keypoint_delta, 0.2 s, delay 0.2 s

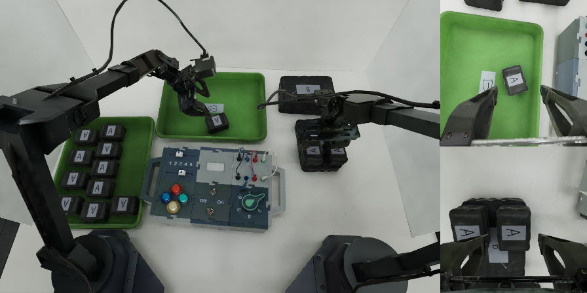R 261 647 315, 1 100 0, -100 1 0, 66. L -55 616 447, 57 82 -1, 6 -6 -100, 66. Camera 746, -2 90 44, 100 2 0

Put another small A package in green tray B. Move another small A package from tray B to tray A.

R500516499505499499496499499 L570517496419541501383539504
